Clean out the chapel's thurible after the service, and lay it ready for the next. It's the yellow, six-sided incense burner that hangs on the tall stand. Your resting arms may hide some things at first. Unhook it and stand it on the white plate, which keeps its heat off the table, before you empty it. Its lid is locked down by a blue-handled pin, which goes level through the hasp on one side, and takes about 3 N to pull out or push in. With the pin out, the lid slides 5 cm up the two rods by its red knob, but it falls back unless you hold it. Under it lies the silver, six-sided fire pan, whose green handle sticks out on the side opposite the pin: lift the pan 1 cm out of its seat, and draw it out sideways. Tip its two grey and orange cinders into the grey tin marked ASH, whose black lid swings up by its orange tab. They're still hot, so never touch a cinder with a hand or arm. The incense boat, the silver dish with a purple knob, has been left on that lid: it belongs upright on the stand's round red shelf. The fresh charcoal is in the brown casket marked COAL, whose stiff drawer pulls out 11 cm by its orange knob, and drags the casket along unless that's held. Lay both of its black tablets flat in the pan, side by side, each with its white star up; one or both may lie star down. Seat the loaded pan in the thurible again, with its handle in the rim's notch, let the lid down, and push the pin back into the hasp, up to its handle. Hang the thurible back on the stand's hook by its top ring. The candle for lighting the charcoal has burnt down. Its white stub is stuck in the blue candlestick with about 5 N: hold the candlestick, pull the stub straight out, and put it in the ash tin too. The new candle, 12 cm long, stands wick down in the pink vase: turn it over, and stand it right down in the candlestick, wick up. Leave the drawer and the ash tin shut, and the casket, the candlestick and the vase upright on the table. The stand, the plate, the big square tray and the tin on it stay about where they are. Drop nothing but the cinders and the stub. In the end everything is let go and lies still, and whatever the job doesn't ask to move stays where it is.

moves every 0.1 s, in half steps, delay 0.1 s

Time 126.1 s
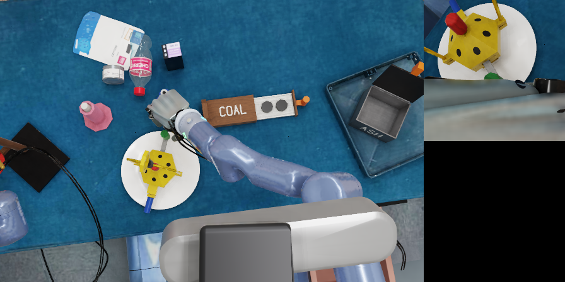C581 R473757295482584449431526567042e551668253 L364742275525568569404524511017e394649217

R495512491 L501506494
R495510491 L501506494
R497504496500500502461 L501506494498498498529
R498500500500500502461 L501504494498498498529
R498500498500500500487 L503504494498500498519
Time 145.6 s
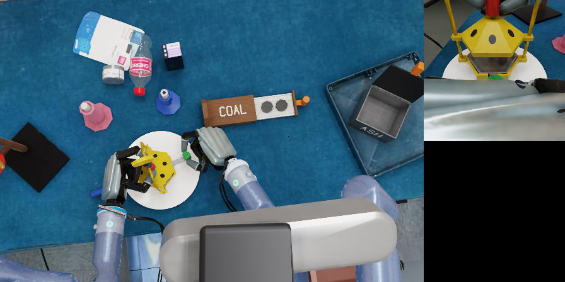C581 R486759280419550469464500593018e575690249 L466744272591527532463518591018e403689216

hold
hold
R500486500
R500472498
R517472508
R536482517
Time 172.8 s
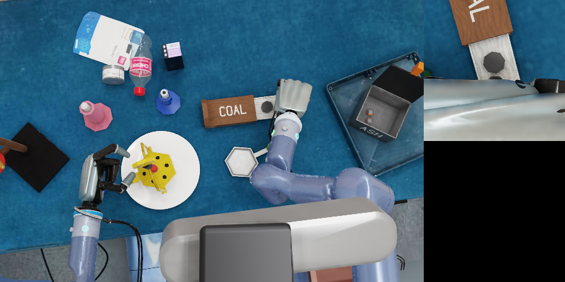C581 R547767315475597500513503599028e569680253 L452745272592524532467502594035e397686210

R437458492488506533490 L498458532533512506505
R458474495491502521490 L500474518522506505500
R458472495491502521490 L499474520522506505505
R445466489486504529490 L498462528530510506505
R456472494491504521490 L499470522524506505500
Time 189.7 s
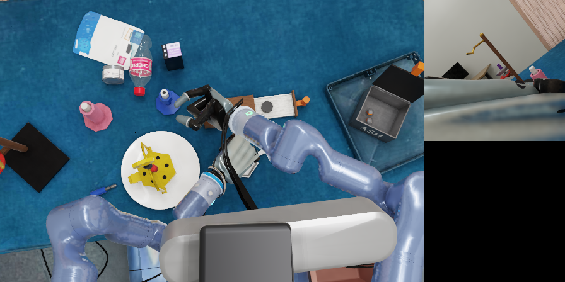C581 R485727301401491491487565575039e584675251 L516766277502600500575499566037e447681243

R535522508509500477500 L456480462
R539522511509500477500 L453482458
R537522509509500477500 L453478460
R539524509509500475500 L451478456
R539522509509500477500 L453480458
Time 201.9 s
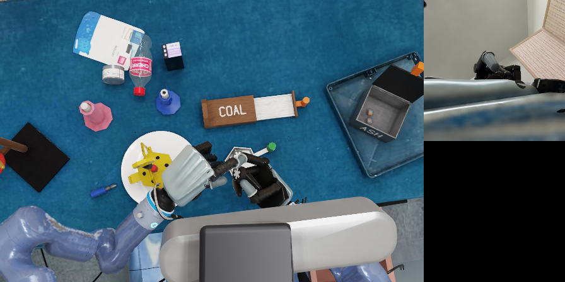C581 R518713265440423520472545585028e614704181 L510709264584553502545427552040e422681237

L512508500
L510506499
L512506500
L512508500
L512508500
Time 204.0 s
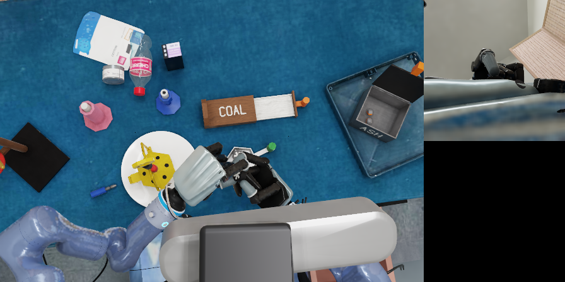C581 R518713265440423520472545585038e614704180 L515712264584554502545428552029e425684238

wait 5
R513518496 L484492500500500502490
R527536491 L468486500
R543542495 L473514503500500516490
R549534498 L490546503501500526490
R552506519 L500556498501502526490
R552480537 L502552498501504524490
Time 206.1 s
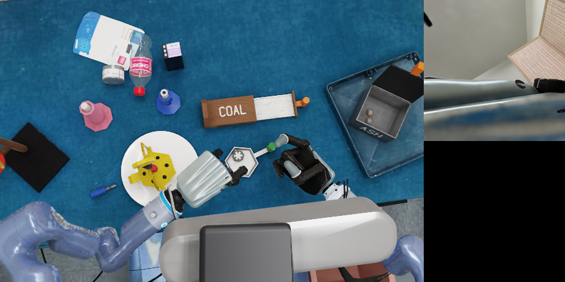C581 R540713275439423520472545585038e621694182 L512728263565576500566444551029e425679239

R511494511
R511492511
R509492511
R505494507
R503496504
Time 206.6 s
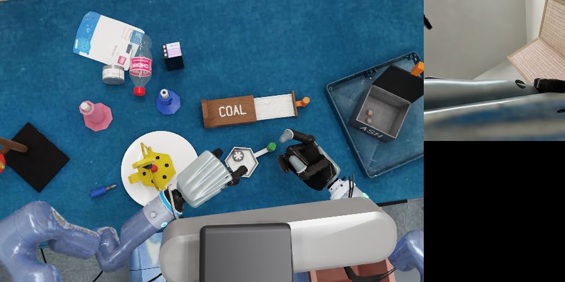C581 R543712277439423520472545585038e622692183 L512728263564576500566444551029e425679240

hold
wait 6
L509528493501502510490
L520556486501502520490
L518544486500502514490
L516544486498502514490
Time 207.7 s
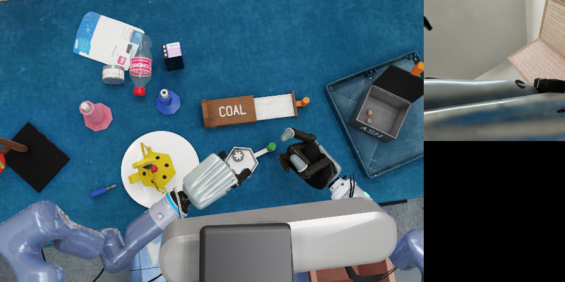C581 R543711277440423520472545585038e622692184 L514734262558581501571449549029e428680240

L518560486501502522490
L525570481499504526490
L518542486498504514490
L517542496498502516490
L518558504501502526490
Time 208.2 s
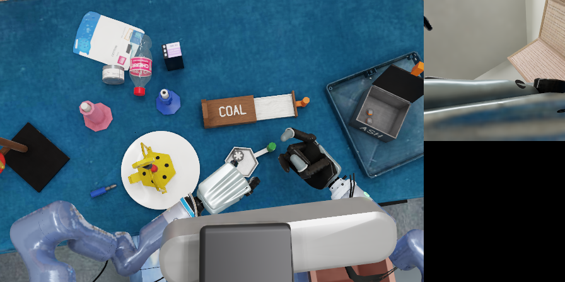C581 R543711277440423520472545585039e622692184 L518747259543590500579462548029e434683240

L520556501499504524490
L516552516499504524490
L514556534500502528490
L510542532501502522490
L508536531499502522490
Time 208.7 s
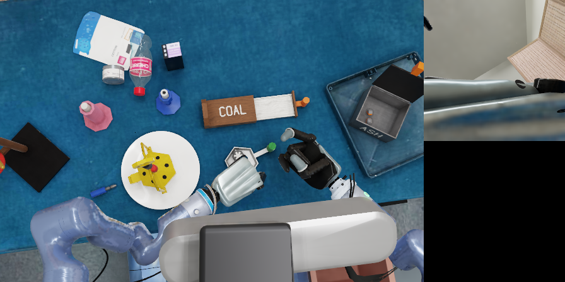C581 R543711277440423520472545585039e622692184 L522759263523597500587480546029e442683242

L505536537499502524490
L505532537499502520490e524490505
L505522527500502514490e514498502
L504522515501502510490
L503524510501502506490
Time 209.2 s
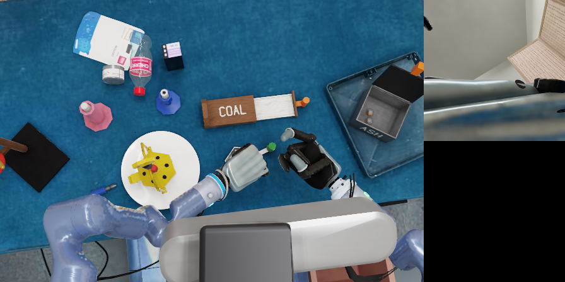C581 R543711277440423520472545585039e622692184 L523768272504600500590496544029e448680244

L501522508499500506490
L501518506
L502516502
L500514500
L499516496
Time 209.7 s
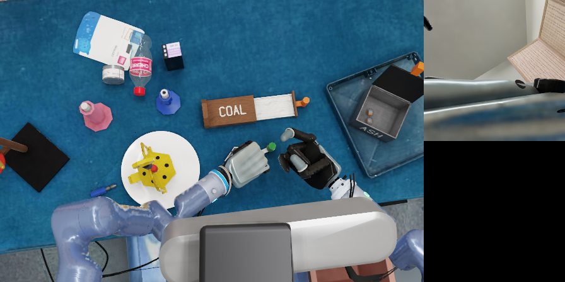C581 R543711277440423520472545585039e622692184 L524772274501600500590499544029e450682243

L498518498
L500516498
L498510498500502502520
L498506498500502502520
L498504500500500500515
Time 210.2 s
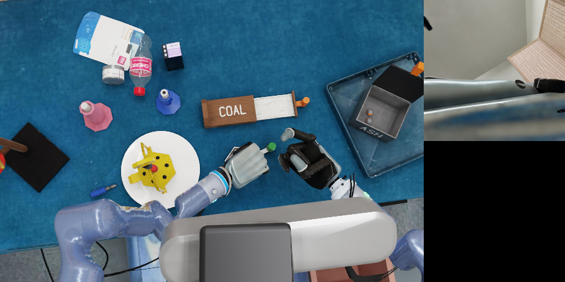C581 R543711277440423520472545585039e622692184 L524775274501600499590500544029e451684242

L500502500500500500505
hold
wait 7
R501518504508498487500 L498474500
R505536507515496474500 L498446498
R505540509516496472500 L488438486501496496500
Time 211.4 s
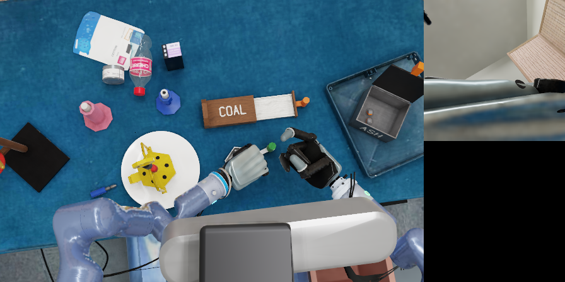C581 R543714278434426517474543586039e622692184 L523773272499600499590501543036e450682243

R503536508513494475500 L473444470501496496500
R501526506510496481500 L472462468499496496500
R501524506510496481500 L468466468499494496496
R501526506511496479500 L461468459499494496500
R505530507511496479500 L458468452499494496500
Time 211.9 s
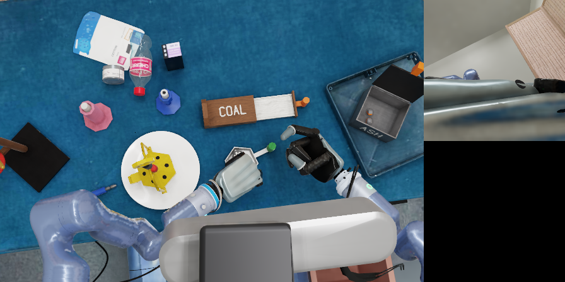C581 R544722280420440507479539590039e622693187 L517761264502600499589499545036e444674245

R502518502508498487500 L473480474
R501518504508498487500 L471480476497492492500
R501524506510496481500 L456474466498488488500
R503528508511496479500 L447474455496488487500
R499516504507498489500 L469484476497492492500
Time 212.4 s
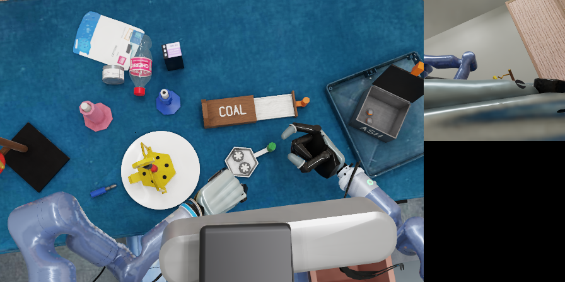C581 R545728281413451501482535592039e622694189 L509756255508600497587495550036e436675244

R501520504508498485500 L466486480497488490500
R503530506513496477500 L451480470494482483500
R505530507511496479500 L453484470492484483500
R503532506511496477500 L450486478494480481500
R505540509516494472500 L443486475493476477500
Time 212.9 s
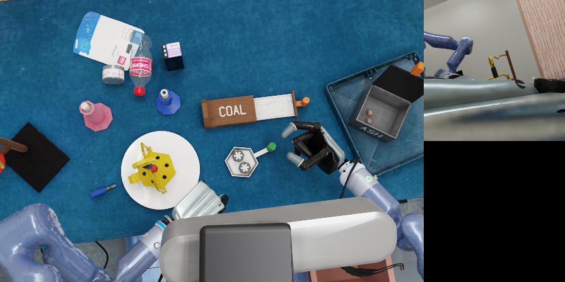C581 R546734283406466495484529594039e621695190 L499752247520598493580488559036e424680239

R505546509516494468496 L437486470489474474500
R505542511516494468500 L439486472491474475500
R503544510518494468500 L438488478491474475500
R505546509518494470500 L440488480491474475500
R505544509516494470500 L441490487493474477500e453514440
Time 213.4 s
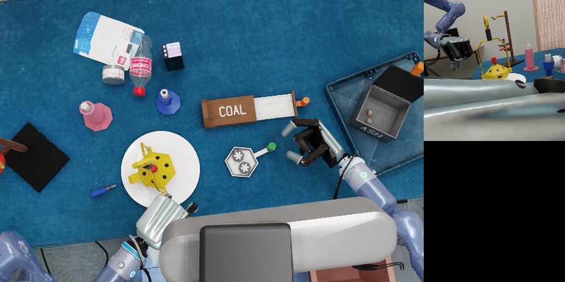C581 R548746285401498486485518597039e619698193 L483748239546588492558477578036e410688225

R505542511516496468500 L447492491491474477500e459510442
R503544510516494468500 L450496500491474477500
R503544508516494468500 L453496506493474477500
R505544511518494468500 L456498513493474477500
R503546508518494468500 L460500517491474475500
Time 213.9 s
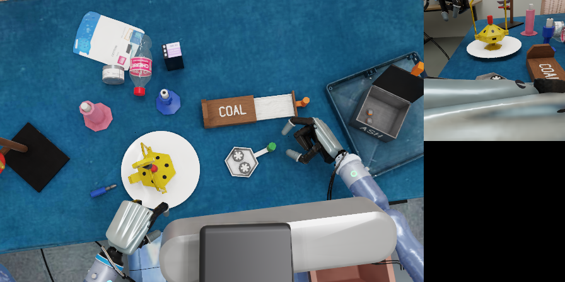C581 R550756288405526483485509598039e617701195 L472747238565576496536474590036e402690213

R503542508516494472500 L463502526491474477500
R505540507513496473500 L464502532493474477500
R503522504508498485500e494508503 L467502538493472477500
R500508500 L470506543491472477500
L478506548491474475500
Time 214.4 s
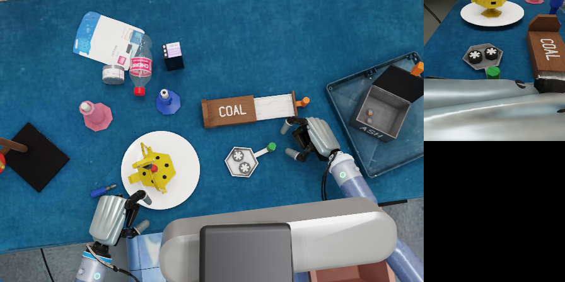C581 R550765290414549484481500598039e613706195 L463748245582557509505478597036e400692207

L480510550491474477500
L480510550491474477500
L480510548491476477500
L488506531494486487500
L491504527495488489500
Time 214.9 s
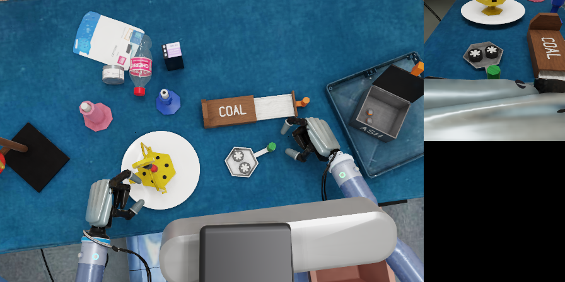C581 R550765290415550484481500598039e613706195 L458750257589540523481488597036e401694207

L490502529494486485500
L488504529494486485500
L493502521497490490500
L494502517497492494500
L494502515497492494500
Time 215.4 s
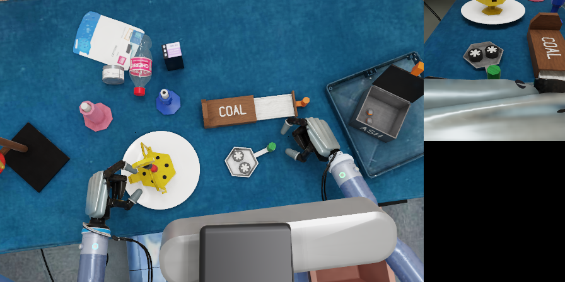C581 R550765290415550484481500598039e613706195 L456751263590532530470495595036e401694207

L496500516497492492500
L496500514499492492500
L496500514499494494500
L494502513497494494500
L495500511499494496500
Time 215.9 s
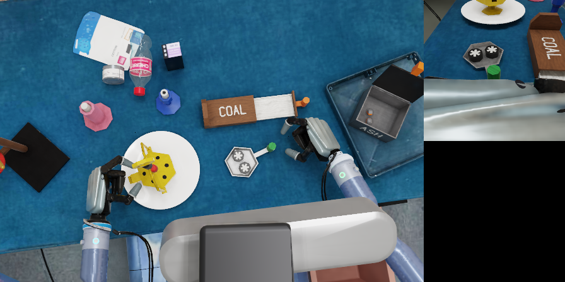C581 R550765290415550484481500598039e613706195 L455751266590527534465498594036e402695207

L497498506
hold
hold
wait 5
R488508498 L515502506
R474516495 L531506512500502500500
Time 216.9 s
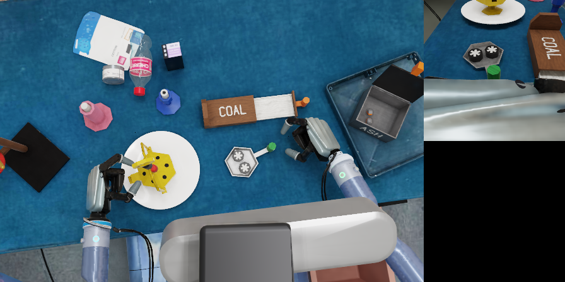C581 R550766290415550484481500598039e613706196 L455751267589526537462500593036e402695207

R478512495 L525502509
R482508496 L521504509
R484510498 L523504511
R478510495 L525502509502502498500
R486508498 L517504506
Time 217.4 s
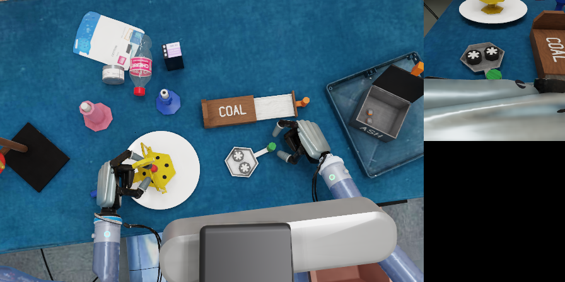C581 R545769289415550484481500598039e611708197 L461752270590526536463500593036e406698209

R490506499 L515504506
R490506499 L515502506
R488506498 L515502506
R490506499 L513502506
R490506497 L513502506
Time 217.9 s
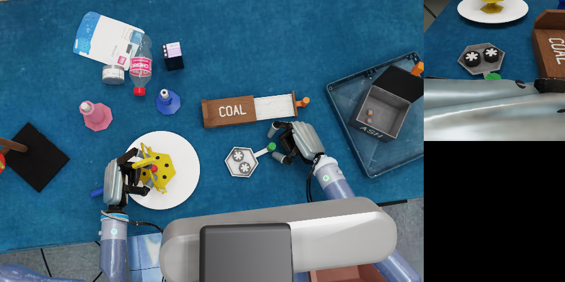C581 R542770288415550484481500598039e609710197 L464753271590525536463499593036e408700210

R492504499 L510502503
R496502499500500500462e503496506 L506502501500502500465
R500500500500500500462 L502502500500502500465
R502500500500500498487 L502502502500502500488
R502500500500500498487 L502502500500502500488
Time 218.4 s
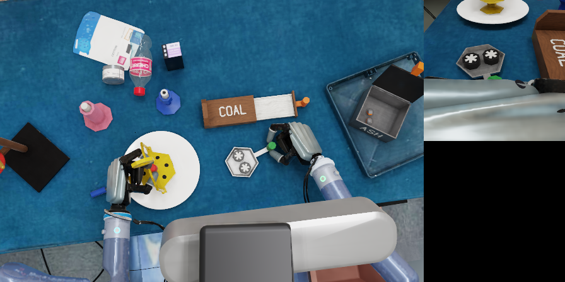C581 R541771288415549484481500598018e609710198 L466753271590525536463499593017e409701210

R502500500500500498487 L502500500500502500488
hold
hold
hold
hold
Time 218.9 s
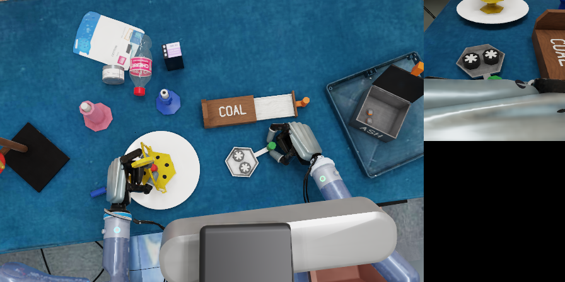C581 R541771288415550484481500598018e610709200 L466753272590525535464499593017e409700211

R498478500 L500478500
R496456499 L500454500
R468454502499504504490 L498450502
R441466501498506502490 L496458503
R438474496 L496468503
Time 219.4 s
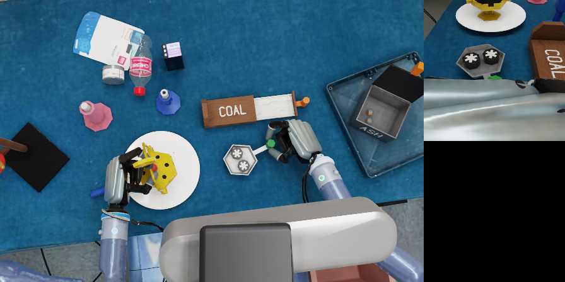C581 R537764288416552485482499598018e613704205 L466746271591525534465500594017e407697212

R441476501498506502490 L496482503
R437476502500508500490 L498494502
R428474497498504504490
R440478498498504504490e462512542
R449482502498506502490
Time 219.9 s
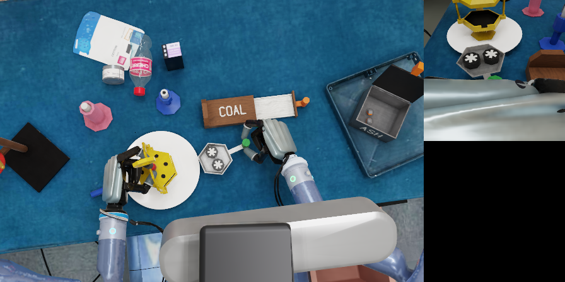C581 R522758288416552488486501599018e606706216 L466743271591525534465500594017e405695212

R454484498
R462486499
R471486502500504502490
R482490502
R482492500
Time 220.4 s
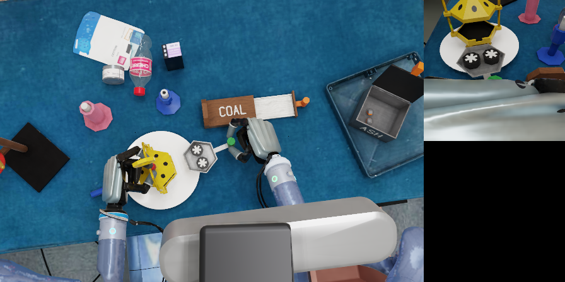C581 R513756288416553490489501599018e599708222 L466743271590525535464499593017e406696212

R484492500
R482492500
R484492500
R484492500
R484492502500502502490e485494520
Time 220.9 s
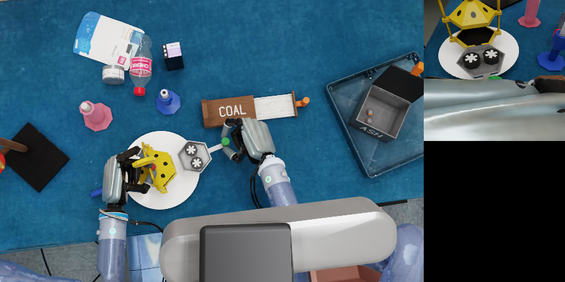C581 R510755288416553490489501599018e596709224 L466743271590525535464499593017e406696212

R486492500e487492521
R492496499
hold
hold
hold
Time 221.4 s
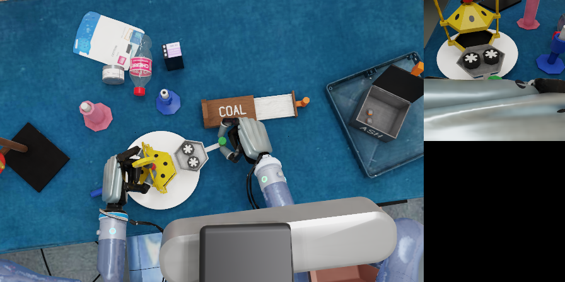C581 R508754288415553491490501599018e594709226 L466743271590525535464499593017e406696212

hold
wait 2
R477498487500504500490
R457500474500508500490
R440500468
R445502475e440506525
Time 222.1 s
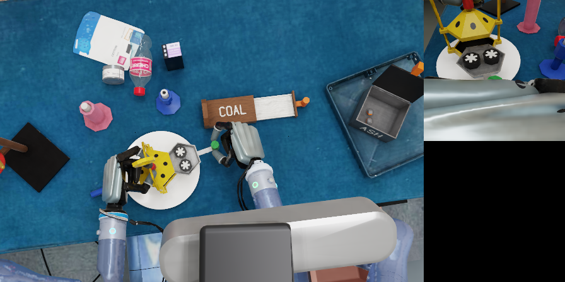C581 R502754285415552493493502600018e588712226 L466743271590525535464499593017e406696212

R466502486e460492531
R473504489
R473504491
R469502488e461492521
R477500493e466484528
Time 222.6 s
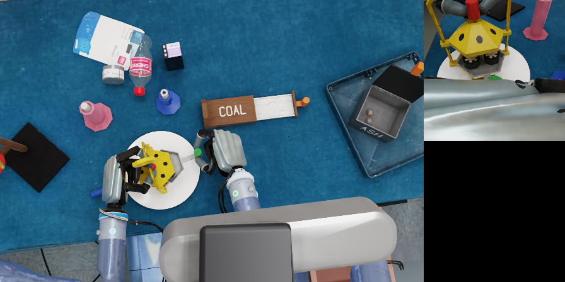C581 R493754281415552493493502600018e578713230 L466743271590525535464499593017e406696212

R485502494
R489506495
R489510495
R490510497e477484521
R488508497e474478527
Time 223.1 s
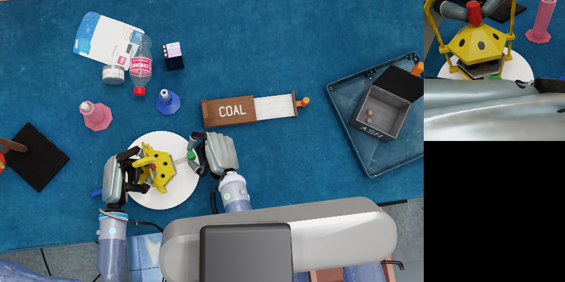C581 R489755280415552494493502600018e573712233 L466743271590525535464499593017e406696212

R492510497
R496506498
R498504498
hold
hold
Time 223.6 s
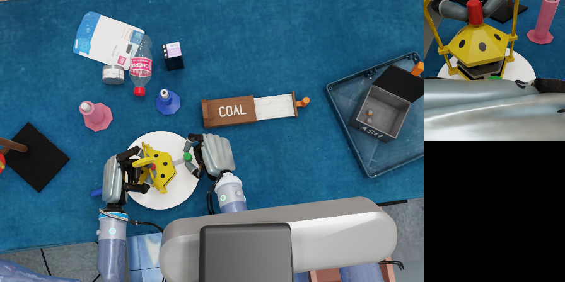C581 R487756279415552493493502600018e569709236 L466743271590525535464499593017e406696212

hold
R502508502
R502512502
R500510500
R500508500e486484516
R502510500e485480520
R504514502
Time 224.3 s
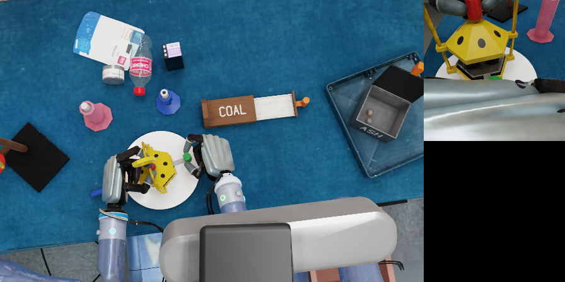C581 R486758279414551494493502600018e568708237 L466743271590525535464499593017e406696212

R504512502
R502508500
R500500500
hold
hold
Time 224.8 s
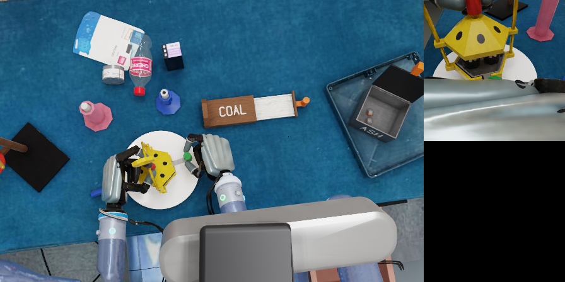C581 R486759279415552494493501600018e567707239 L466742272590525535464499593017e406696212

hold
hold
L500518500
L500530500
L500524500
L500520500
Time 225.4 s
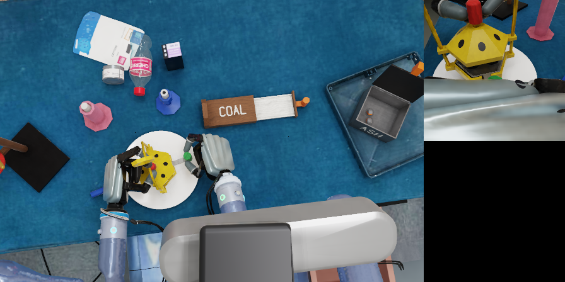C581 R486759280415552494493501600018e567707239 L466746272590525535464499593017e407697212

L500520500
L500518498
L500516498
L500514500
L500514500
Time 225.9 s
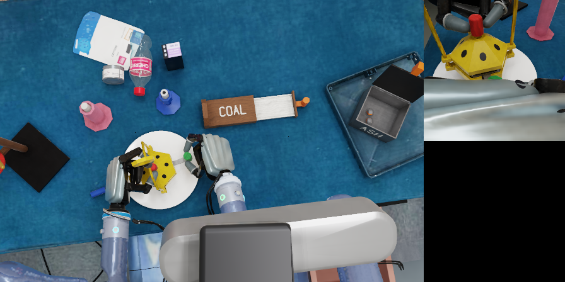C581 R486759280415552494493501600018e567707239 L466750272590525535464499593017e408699211

L498514500
L498512500
L500506500500500502528
L500502500500500502528
L498502500500500500517
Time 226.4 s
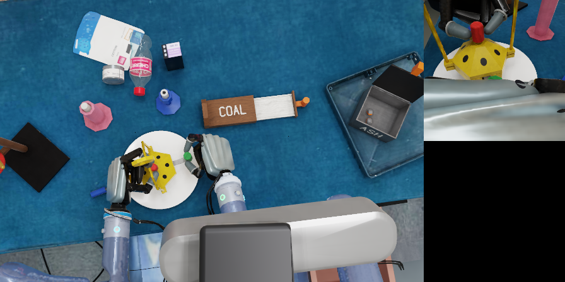C581 R486759280415552494494501600018e567707239 L466753272590525535464499593024e409700210

L498500500500500500506
hold
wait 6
L477496491
L452492482
L434496478499498504500
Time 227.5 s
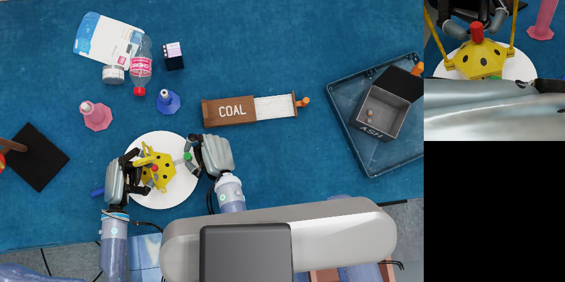C581 R486759279415552494493501600018e567707239 L463753270591525534465500594033e407699210

L433498475499500508500
L434508478494500519500
L434520480488500531500
L438524482488500533496
L441524485488500533500
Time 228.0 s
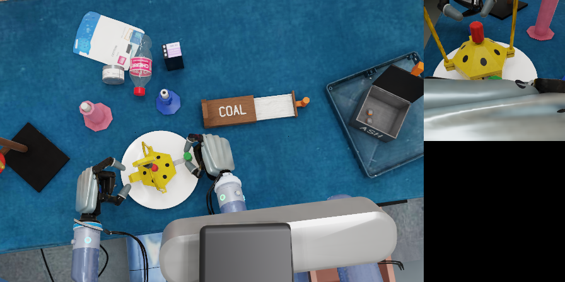C581 R486759279415552494493501600019e567707239 L448754265586539533465499594033e399691207

L445524485488500533500
L445524485488500533500
L446526483488500533500
L449524486488500531500
L471514492492500517500
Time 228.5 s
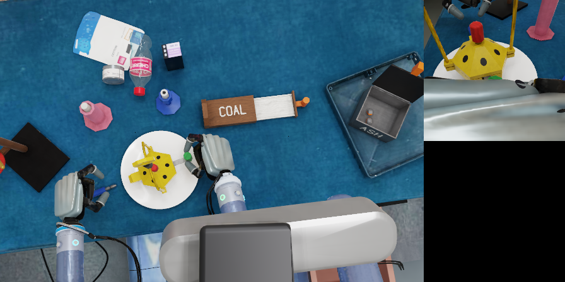C581 R486759279415552494493501600019e567707239 L432762260568569525466499594033e396686208

L474510495494500513500
L471514490494500517500
L471514490494500517500
L478510495494500513500
L482508498497500512500
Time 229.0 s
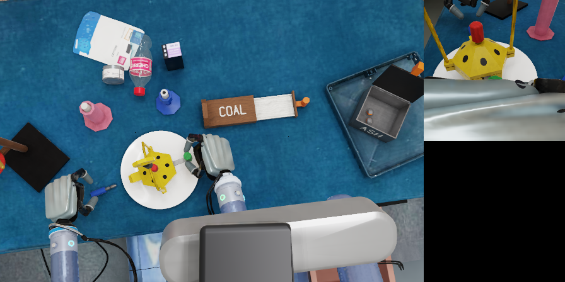C581 R486759279415552494493501600019e567707239 L425765258556580520466500594033e396684209

L484506496497500510500
L486506496497500508500
L488506498497500508500
L488506498497500508500
L488504498499500508500
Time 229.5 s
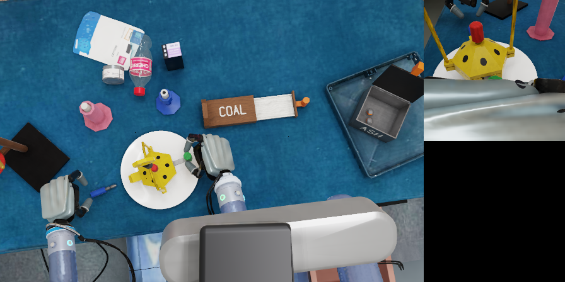C581 R486759279415552494493501600019e567707239 L422767257550585518466500594033e396684210

L490504499
L496502499
hold
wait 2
L510516501
L516530504
